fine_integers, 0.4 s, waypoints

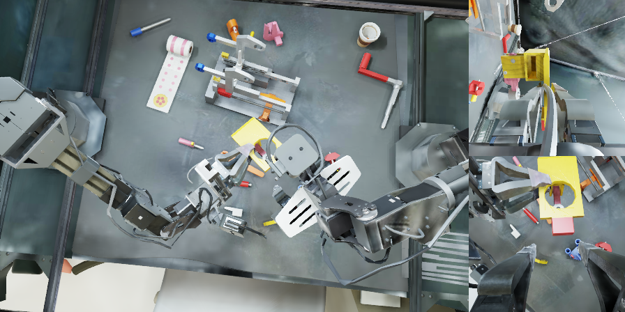R -108 -74 270, 37 34 -87, 71 -70 2, 46. L -49 2 213, 72 -70 0, 19 19 96, 7. Camera -196 22 919, 19 1 -98, 9 -100 1
-10755,-7400,27043,-26479,-11146,-7244,4645,-4862,181,21321,13684,8049,4153,662

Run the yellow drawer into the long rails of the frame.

-9194,-6980,27206,-28216,-11760,-2869,4730,-4856,191,21334,13682,8052,4146,0
